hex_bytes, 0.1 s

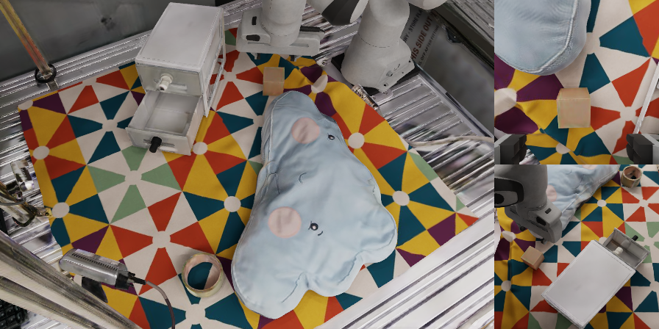R 77 694 724, 0 96 28, -100 -2 6, 78. Camera 869, 1 87 50, 100 -1 0

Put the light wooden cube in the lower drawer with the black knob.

81580F8547FA8057FD015
